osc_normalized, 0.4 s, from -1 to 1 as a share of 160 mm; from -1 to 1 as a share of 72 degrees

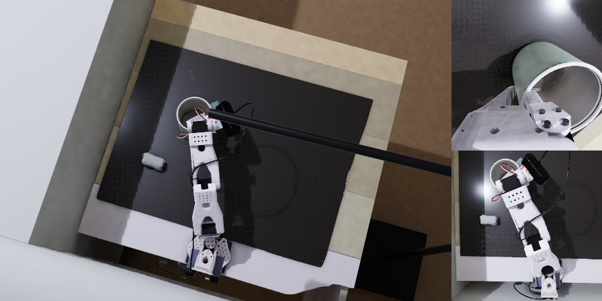R 266 105 77, 16 6 -99, 75 65 16, 5. Camera -86 -63 1582, 21 6 -98, 28 -96 0

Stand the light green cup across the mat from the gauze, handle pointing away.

[-0.002, -0.001, -0.001, 0.010, -0.026, 0.000, 1.00]
